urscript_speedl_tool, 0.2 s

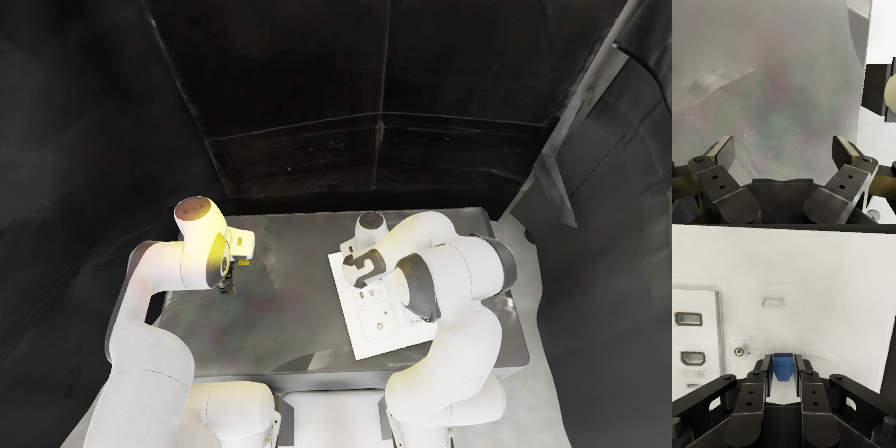R 82 1192 540, 0 100 0, -29 0 96, 19. L -297 911 400, -2 100 1, 3 1 -100, 85. Camera 1222, -2 85 52, 100 2 0

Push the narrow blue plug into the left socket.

speedl(in_tool([0.056, 0.045, -0.077, 0.00, -0.01, 0.48]), a=5) # right
rq_move(254) # right
speedl(in_tool([0.000, 0.000, 0.000, 0.00, 0.00, 0.00]), a=5) # left
rq_move(0) # left
